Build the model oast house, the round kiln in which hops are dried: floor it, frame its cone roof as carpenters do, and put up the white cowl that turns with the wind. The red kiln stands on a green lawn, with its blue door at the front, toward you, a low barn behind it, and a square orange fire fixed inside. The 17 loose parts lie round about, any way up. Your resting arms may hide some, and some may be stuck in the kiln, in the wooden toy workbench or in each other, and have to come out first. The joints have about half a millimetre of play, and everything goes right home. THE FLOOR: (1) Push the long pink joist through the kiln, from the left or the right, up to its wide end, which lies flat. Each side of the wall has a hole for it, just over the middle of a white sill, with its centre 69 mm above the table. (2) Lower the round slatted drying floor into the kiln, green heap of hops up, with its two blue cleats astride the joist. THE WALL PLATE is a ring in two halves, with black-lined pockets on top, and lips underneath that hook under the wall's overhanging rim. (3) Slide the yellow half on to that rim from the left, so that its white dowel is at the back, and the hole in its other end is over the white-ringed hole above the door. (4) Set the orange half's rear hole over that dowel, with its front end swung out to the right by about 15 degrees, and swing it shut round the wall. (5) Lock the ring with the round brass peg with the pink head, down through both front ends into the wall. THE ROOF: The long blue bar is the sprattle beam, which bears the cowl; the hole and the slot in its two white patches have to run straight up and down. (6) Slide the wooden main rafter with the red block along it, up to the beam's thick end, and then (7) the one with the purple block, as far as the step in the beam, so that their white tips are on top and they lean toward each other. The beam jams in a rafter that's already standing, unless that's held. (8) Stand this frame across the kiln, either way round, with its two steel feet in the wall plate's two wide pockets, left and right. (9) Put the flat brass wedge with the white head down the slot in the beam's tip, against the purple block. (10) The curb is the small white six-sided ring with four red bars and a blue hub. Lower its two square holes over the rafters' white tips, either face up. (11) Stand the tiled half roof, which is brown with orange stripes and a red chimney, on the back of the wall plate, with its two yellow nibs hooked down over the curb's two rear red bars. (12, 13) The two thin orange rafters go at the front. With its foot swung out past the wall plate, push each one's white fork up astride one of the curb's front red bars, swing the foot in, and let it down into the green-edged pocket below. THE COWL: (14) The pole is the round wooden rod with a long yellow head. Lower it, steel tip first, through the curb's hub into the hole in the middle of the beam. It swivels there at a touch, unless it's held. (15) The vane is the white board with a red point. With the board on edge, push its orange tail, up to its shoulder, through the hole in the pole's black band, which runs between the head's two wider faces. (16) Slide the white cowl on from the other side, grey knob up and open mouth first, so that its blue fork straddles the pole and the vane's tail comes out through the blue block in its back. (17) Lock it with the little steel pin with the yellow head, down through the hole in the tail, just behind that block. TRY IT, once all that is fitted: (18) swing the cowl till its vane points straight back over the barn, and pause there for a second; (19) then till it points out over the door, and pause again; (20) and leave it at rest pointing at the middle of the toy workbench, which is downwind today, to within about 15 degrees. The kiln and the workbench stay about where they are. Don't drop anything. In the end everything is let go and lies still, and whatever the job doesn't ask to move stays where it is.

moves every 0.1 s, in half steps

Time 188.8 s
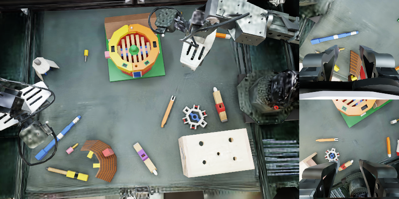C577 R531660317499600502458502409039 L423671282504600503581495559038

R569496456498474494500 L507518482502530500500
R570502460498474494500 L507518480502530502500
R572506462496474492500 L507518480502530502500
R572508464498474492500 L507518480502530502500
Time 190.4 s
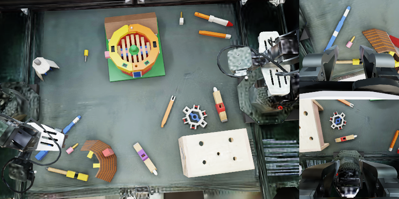C577 R571657301494600500505500400039 L429686264506600504597496474038

R494516500501498490500 L498540466502546500500
R494516500501500490500 L496542464502546500500
R496516502501500488500 L496544466502544500500
R494516500501498488500 L494546466502544502500
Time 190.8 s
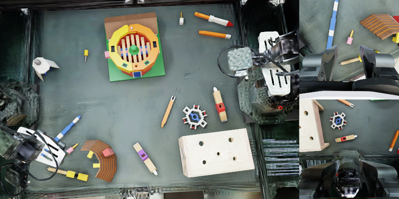C577 R571657300494600500505500400039 L429694258507600504585497448038

R494518500501498488500 L492548467502544502500
R494518500501498488500 L488550467502544500500
R494516500501500488500 L489550477502532500500
R494518500501500488500 L491546489502518502500
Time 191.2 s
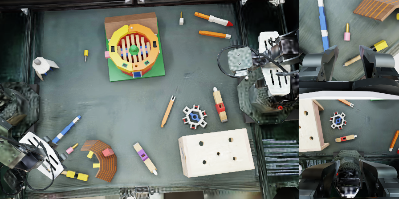C577 R571657301494600500505500400039 L428702252507600504571498429038

R494518500501498488500 L494540498500510502500
R494518500501498488500 L496524500
R494516500501500488500 L498520502
R494516500501500488500 L498518504
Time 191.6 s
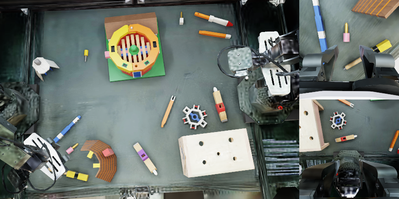C577 R571657300494600500505500400039 L428707252506600504568499427038

R494518500501500488500 L496518506
R494518500501498488500 L496518506
R494518500501498488500 L498516504
R494516500501498490500 L498516506
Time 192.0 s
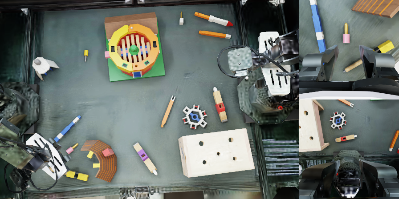C577 R571657300494600500505500400039 L428710252506600504568499426038

R494518500501500488500 L498514506
R494518500501500488500 L498508506
R494518500501498488500 L498502506
R494518500501498488500 L498500506
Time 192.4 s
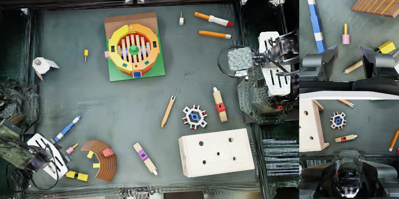C577 R571657300494600500505500400039 L428712252506600504568499426038

R494516500501498490500 L498500506
R494518502501500488500 L498500506
R492518502501500488500 L496500508
R494518500501500488500 L498498506
R494516500501498490500 L498498506
R494516500501498490500 L498498506
R492518500501498488500 L498498506
R494518500501500488500 L498498506
R492518502501500488500 L498498506
R494518500501498488500 L498498506
R494516500501498490500 L498498506
R494516500501500490500 L498498506
R492518500501500488500 L498498506502498500500
R492518500501498488500 L500498504
R492518500501498488500
R494516502501500490500
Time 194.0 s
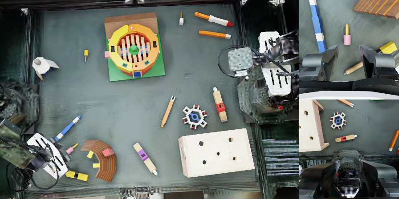C577 R571657300494600500505500400039 L428712252506600505568499426038

R494516500501500490500
R492518500501500488500
R494518500501498488500
R494518502501500488500
R494516500501498488500
R494518500501498488500
R492518500501500488500
R492518502501500488500
R494516500501498490500
R494516500501498490500
R494518500501500488500
R494518500501500488500
R492518502501500488500
R492518500501498488500 L500514500
R494516500501498490500 L502528502
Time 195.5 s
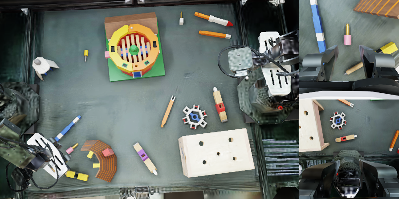C577 R571657300494600500505500400039 L428713253506600505568499427038

R494516502501500490500 L502536502
R492518502501500488500 L502534502
R492518500501500488500 L504528504
R492518500501498488500 L504518504
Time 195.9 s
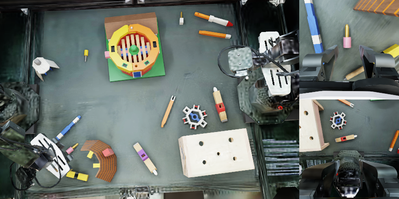C577 R571657300494600500505500400039 L428718252506600504568499426038

R494516500501498490500 L502516504
R494516500501498490500 L502518504
R494518500501500488500 L502520504
R494518500501500488500 L502520504
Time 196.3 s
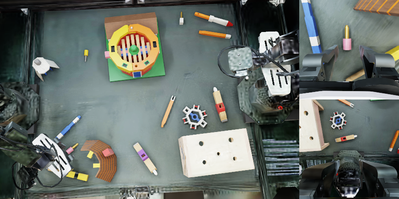C577 R571657300494600500505500400039 L428721253506600505567499426038

R494518500501498488500 L502518506
R494518500501498488500 L502510504
R494518500501498488500 L502506504
R494518502501500488500 L502504504
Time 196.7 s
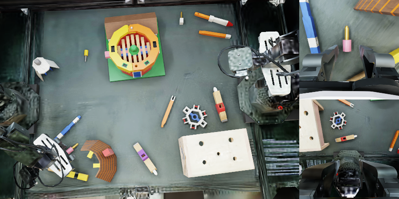C577 R571657300495600500505500400039 L428722253506600505568499426038

R494518500501500488500 L502504504
R494512500500500492500 L500502504
R496510502500500492500 L502502504
R496512502500500492500 L500502504
R496512502500500492500 L502502504
R496512500500498492500 L502502504
R496512500500498492500 L502502504
R496510500500500494500 L502502504
R496510502500500494500 L500502504
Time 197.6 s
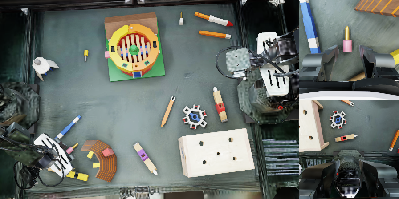C577 R571657300496600500505500400039 L428723253506600505568499426038

R496512502500500492500
R496512500500500492500
R496510500500498494500
R496510500500498494500
R496510502500500494500
R496510502500500492500 L500500500500502500461
R496510500500500492500 L502500500500502500461
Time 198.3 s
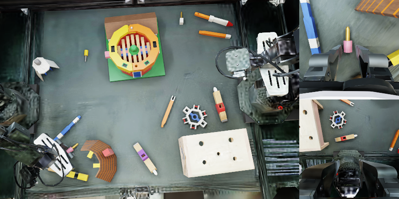C577 R571657300496600500505500400039 L428723253506600505568499427020

R496510500500500492500 L500500500500500500475
R496510500500500494500 L500500500500500500485
R496510502500500494500 L502500500500500500485
R496510502500500494500 L500500500500500500485
R496510500500500492500
R496510500500500492500
R496510500500498492500
R496510502500500494500
R496510502500500494500
R496510502500500494500
R496510500500500492500
R496510500500500492500
R496510500500500492500
R496510502500500494500
R496510502500500494500
R496510502500500494500
R496510500500498492500
R496510500500498492500 L500482500
R496510500500500494500 L502464500
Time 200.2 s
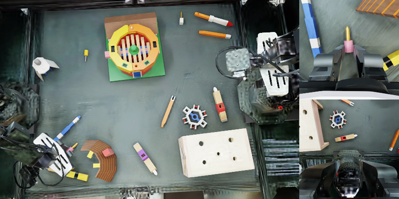C577 R571657300496600500505500400039 L428722254506600505568500427015

R496510502500500494500 L502444498
R496510502500500494500 L504432494
R494510502500500494500 L508412496494492504490
R496510500500500492500 L512398499489482509490
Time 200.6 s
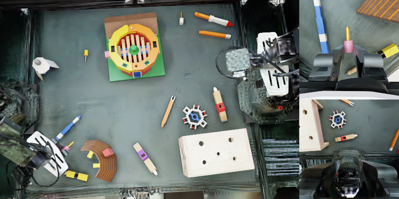C577 R571657300496600500505500400039 L428710254504600505570501429015

R496510500500498492500 L514394503481472517490
R496510500500500494500 L514396501477470519490
R496510502500500494500 L516402499471470518490
R496510502500500494500 L514408495469472516490
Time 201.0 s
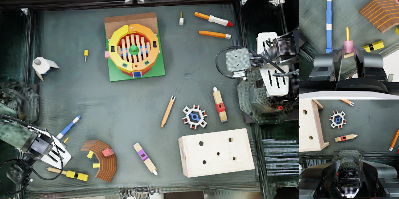C577 R571657300496600500505500400039 L429694256493599492582501443015

R496510502500500492500 L522414493465472514490
R496510500500498492500 L529420492463474512490
R496510500500498494500 L539428492461474508490
R496510500500500494500 L544434495460474506490
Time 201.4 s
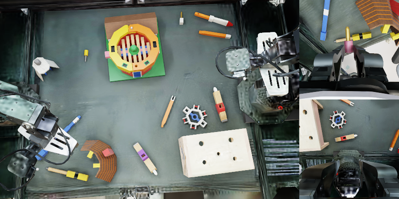C577 R571657300496600500505500400039 L434682256489595470591498459015

R496510502500500492500 L552444499460472502490
R496510502500500492500 L560450502460472502490
R496510500500500494500 L570458508462472500490
R496510500500498494500 L573462512462470498490
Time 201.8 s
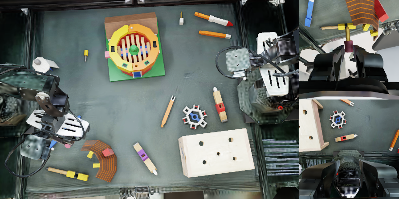C577 R571657300496600500505500400039 L443675258495585448597492477015

R496510500500498494500 L577468521464468496490
R496510502500500492500 L583472527466468494490
R496510502500500492500 L582476535468468492490
R496510500500500494500 L580480541468468492490
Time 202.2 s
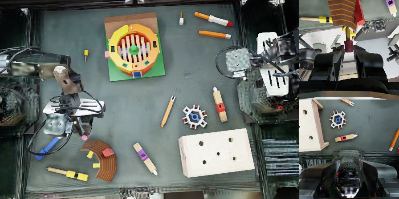C577 R571657300496600500505500400039 L454673263506576435599489496015

R496510500500498494500 L558484529478476493490
R496510500500498494500 L556486533480476493490
R496510502500500492500 L562486540478474493490
R496510502500500492500 L556486537480478493490
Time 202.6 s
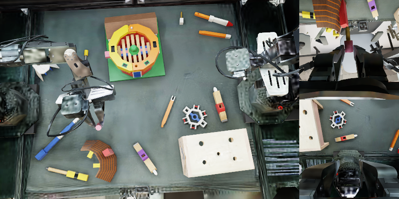C577 R571657300496600500505500400039 L465673271520566428598488516015

R496510502500500494500 L555486545481476491490
R496510500500498494500 L557486549481474491490
R496510500500498494500 L551488549483476491490
R496510500500500492500 L551490555483476491490
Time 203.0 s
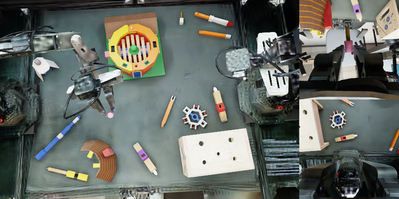C577 R571657300496600500505500400039 L472674279532558425594489531015

R496510502500500492500 L550492561481474491490
R496510502500500492500 L547490559483474491490
R496510502500500494500 L544490565483474491490
R496510500500498494500 L542492565484476491490
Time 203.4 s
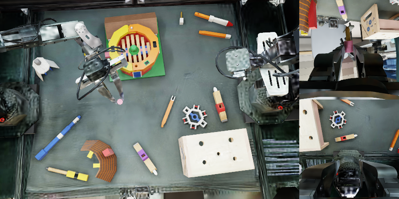C577 R571657300496600500505500400039 L479675290545550426588491547015

R496510500500500494500 L540492564484476491490
R496510500500500492500 L529488544490484491490
R496510502500500492500 L522486535490486491490
R496510502500500492500 L520486533490488491490
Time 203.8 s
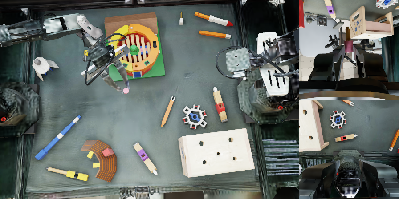C577 R571657300496600500505500400039 L483676298553544428582493556015

R496510502500500494500 L520488535492488492490
R496510500500498494500 L516490531492490494490
R496510500500500494500 L515486523494492494490
R496510500500500492500 L515486521496494492490
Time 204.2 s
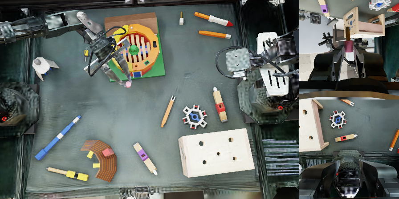C577 R571657300496600500505500400039 L484677303558541429579495561015

R496510502500500492500 L515486519496494492490
R496510502500500494500 L515486519496494494490
R496510502500500494500 L515484519496494494490
R496510500500498494500 L513482517498496494490
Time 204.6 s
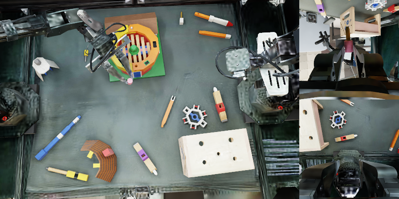C577 R571657300496600500505500400039 L485677305560539430577496564015

R496510500500498492500 L509484511498498494490
R496510500500500492500 L508482504500500494490
R496510502500500492500 L508482502500500494490
R496510502500500494500 L508482502500500494490
R496510500500500494500 L506482500500500494490
R496510500500500494500 L506482500500500494490
R496510500500498492500 L506482500500500494490
R496510502500500492500 L506482500500500494490
R496510502500500494500 L508482500500500494490
R496510502500500494500 L506482500500500494490
R496510500500498494500 L506482500500500494490
R496510500500498492500 L506482500500500494490
R496510500500500492500 L506482500500500494490
R496510502500500494500 L512486531495492490490
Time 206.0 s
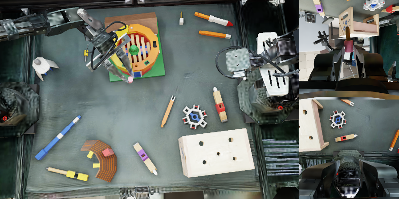C577 R571657300496600500505500400039 L486677307561538431576496565015

R496510502500500494500 L517492559491484487490
R496510502500500494500 L516496571489480487490
R496510500500500492500 L514498571491480489490
R496510500500500492500 L512498563491482489490
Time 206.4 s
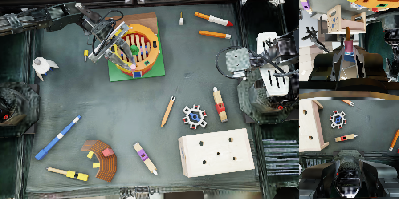C577 R571657300496600500505500400039 L488679318570531436568497573015

R496510500500500492500 L511498555493484490490
R496510502500500494500 L507496547495488490490
R496510502500500494500 L506502526498494492490
R496510502500500494500 L505508512
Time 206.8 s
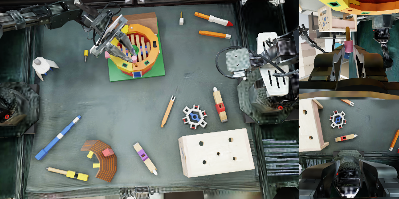C577 R571657300496600500505500400039 L488681325576527440563497578015

R496510500500500492500 L506510502
R496510500500500492500 L504504500
R496510500500500494500 L504506498
R496510502500500494500 L502506498
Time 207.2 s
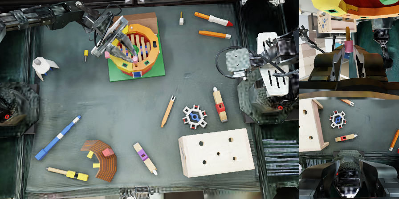C577 R571657300496600500505500400039 L489682325576526440563496578015

R496510502500500494500 L502510498
R496510502500500492500 L500512498
R496510500500498492500 L500510498
R496510500500500492500 L500504496
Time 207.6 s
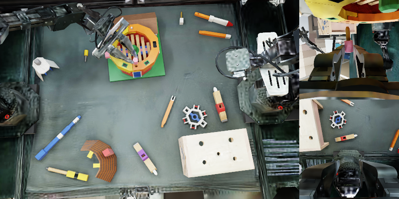C577 R571657300496600500505500400039 L489685325576526440563496578015

R496510500500500494500
R496510502500500494500
R496510502500500494500 L500496498
R496510502500500492500 L500496498
R496510500500498492500 L500498496
R496510500500500494500 L500498496
R496510500500500494500 L500498496
R496510502500500494500 L500496498
R496510502500500492500 L500496498
R496510502500500492500 L500496498
R496510500500498494500 L500496498
R496510500500500494500 L500498496
R496510500500500494500 L500498496
R496510502500500492500
R496510502500500492500
R496510500500500492500
R496510500500498494500 L500502498
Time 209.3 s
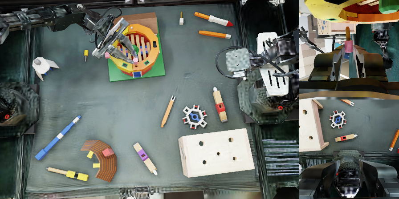C577 R571657300496600500505500400039 L489685325576526440563495578015

R496510500500498494500 L498506498498502500490
R496510502500500494500 L500506498
R496510502500500492500 L500504498
R496510502500500492500
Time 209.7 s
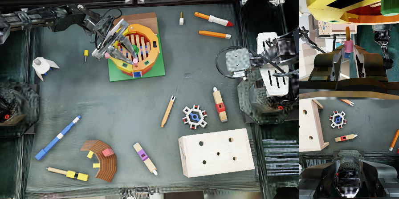C577 R571657300496600500505500400039 L489686325576525439563496577015

R496510500500500492500
R496510500500500494500
R496510500500500494500
R496510502500500494500 L502502500
R496510502500500492500 L500504500
R496510500500498492500 L500508502
R496510500500498494500 L500508500
R496510500500500494500 L500510500
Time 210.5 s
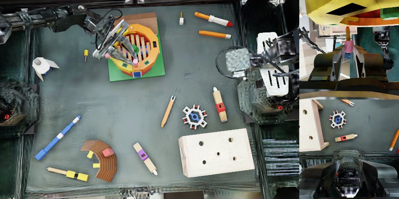C577 R571657300496600500505500400039 L489687325575525439563496577015

R496510502500500494500 L500510500
R496510502500500492500 L498512500
R496510502500500492500 L498516500
R496510500500498492500 L498514498
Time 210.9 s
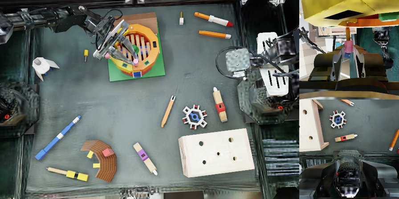C577 R571657300496600500505500400039 L489688325576524440563495577015

R496510500500500494500 L496512498
R496510500500500494500 L496508498
R496510502500500494500 L496508496
R496510502500500492500 L496508496
R496510500500500492500 L498508498
R496510500500498492500 L498508498
R496510500500498494500 L498506496
R496510502500500494500 L496506496
R496510502500500494500 L496506496
R496510500500500492500 L498506498
R496510500500500492500 L498506496
R496510500500498494500 L496506496
R496510502500500494500 L498506496
R496510502500500494500 L498506496
R496510500500500492500 L496512496
R496510500500500492500 L496516496
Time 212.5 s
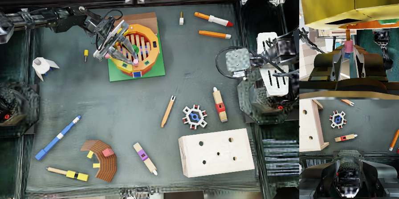C577 R571657300496600500505500400039 L489689325576524440563495577015

R496510500500498492500 L496520496
R496510502500500494500 L498520496502500500490
R496510502500500494500 L496522494
R496510500500500494500 L496522496
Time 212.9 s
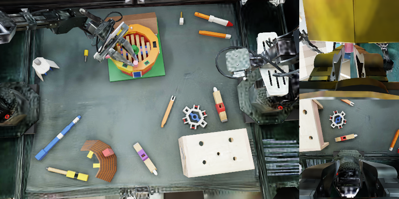C577 R571657300496600500505500400039 L489692325576525440563494577015

R496510500500500492500 L496522496
R496510500500500492500 L498520496
R496510502500500492500 L498516494
R496510502500500494500 L496512494
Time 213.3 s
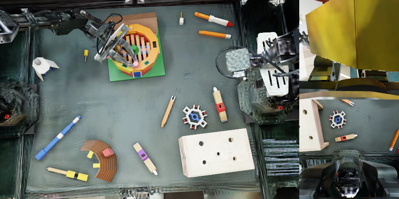C577 R571657300496600500505500400039 L489694325576524440563494577015

R496510502500500494500 L496508496
R496510500500500494500 L498508496
R496510500500500492500 L498508494
R496510500500500492500 L496508496
R496510502500500494500 L496508496
R496510502500500494500 L496508496
R496510502500500494500 L498508494
R496510500500500492500 L496508496
R496510500500500492500 L498506496
R496510500500500494500 L498506496
R496510502500500494500 L498506496
R496510502500500492500 L498502498
R496510500500498492500 L498500500500500500490
R496510500500498494500 L498500498500500500514
R496510500500500494500 L498500498500500500513
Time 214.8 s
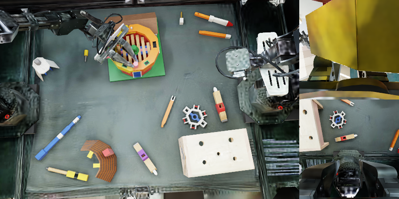C577 R571657300496600500505500400039 L489694325576524440563494578020

R496510502500500494500 L498500498500500500510
R496510502500500492500
R496510502500500492500
R496510500500500494500
R496510500500500494500
R496510500500500494500
R496510502500500492500
R496510502500500492500
R496510502500500494500
R496510500500500494500
R496510500500500494500
R496510500500500492500
R496510502500500492500
R496510502500500494500
R496510502500500494500
R496510500500500494500
R496510500500500492500
R496510500500500492500
R496510502500500494500 L485496513
R496510502500500494500 L473492522
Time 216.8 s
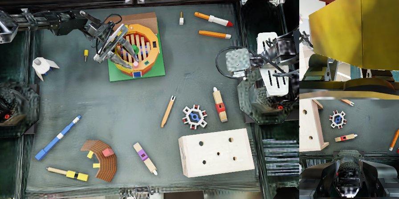C577 R571657300496600500505500400039 L488693325576524440563494577026

R496510500500500494500 L457480521502504500500
R496510500500500492500 L447468517504508500500
R496510500500498492500 L461462482508514500500
R496510502500500494500 L477460451512518501500
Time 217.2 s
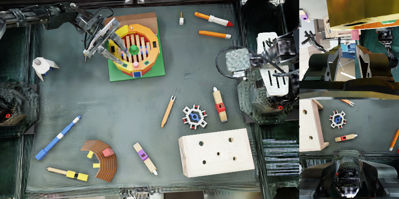C577 R571657300496600500505500400039 L481688326573526437567490574026

R496510502500500494500 L486462429512522503500
R496510500500500494500 L493476446508516502500
R496510500500498492500 L491482445508516502500
R496510500500498492500 L486482439510518503500
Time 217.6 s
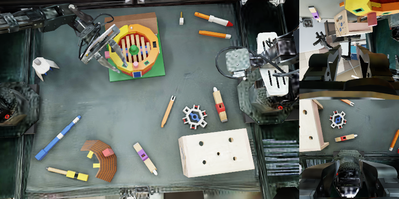C577 R571657300496600500505500400039 L479683317567530432573486566026

R496510502500500494500 L484474427512522503500
R496510502500500494500 L489484445508516502500
R496510502500500494500 L485488447508514502505
R496510500500500492500 L479490441508516504505
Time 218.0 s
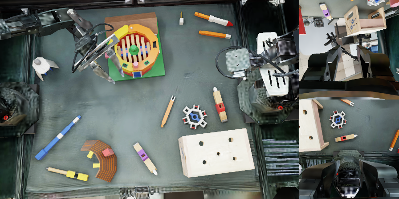C577 R571657300496600500505500400039 L477679306559535428580482557027

R496510500500500492500 L474486426512522505500
R496510500500500494500 L483492445508516504500
R496510502500500494500 L479496449508516504500
R496510502500500494500 L473498442510518507500
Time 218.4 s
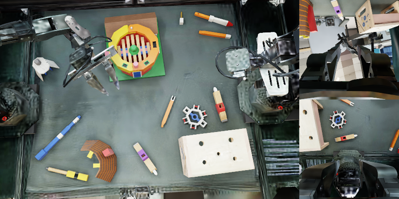C577 R571657300496600500505500400039 L472676295550541424587479545030

R496510500500500492500 L466496430514522507500
R496510500500500492500 L477500447508516504500
R496510500500498492500 L473506450508516504500
R496510502500500494500 L465510448512520507500
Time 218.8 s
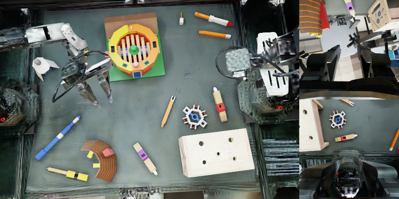C577 R571657300496600500505500400039 L467674285540547422591477534030

R496510502500500494500 L458508433514524509500
R496510502500500494500 L452512429516526509506
R496510500500500492500 L448516433516526509506
R496510500500500492500 L450520439515524511500
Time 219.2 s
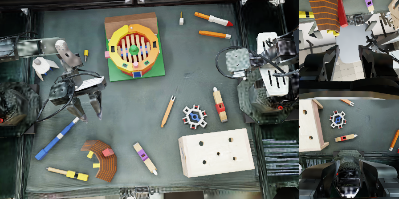C577 R571657300496600500505500400039 L459675273526556422596478516035

R496510500500500492500 L447524445515524511500
R496510502500500494500 L443528447517526511500
R496510502500500494500 L447528453515524511500
R496510502500500494500 L444530457517524509500
